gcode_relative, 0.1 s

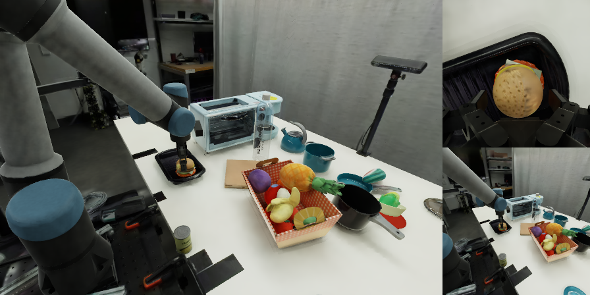R 374 227 54, 0 0 -100, -34 -94 0, 83. Camera 127 -455 518, 46 74 -49, 85 -53 0

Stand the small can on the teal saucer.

G91 G1 X0.0 Y-0.4 Z0.2 A0.0 B0.0 C0.0 S83.2
